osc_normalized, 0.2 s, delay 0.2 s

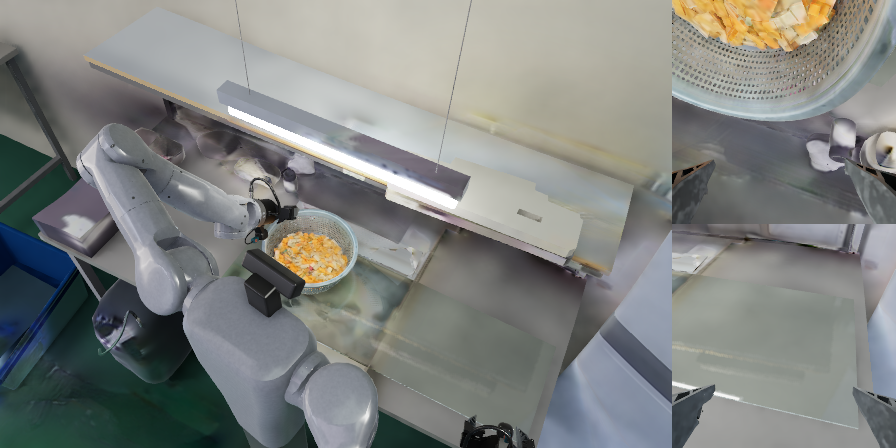R 256 -407 165, 76 28 -58, 36 -93 2, 82. L 430 345 158, 78 6 -63, -29 91 -28, 83. Camera -257 -386 1325, 49 39 -78, 62 -78 0

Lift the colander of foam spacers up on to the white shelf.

[0.000, 0.000, 0.000, 0.000, 0.000, 0.000, -0.99, -0.063, 0.046, -0.062, -0.097, 0.143, -0.140, -0.40]
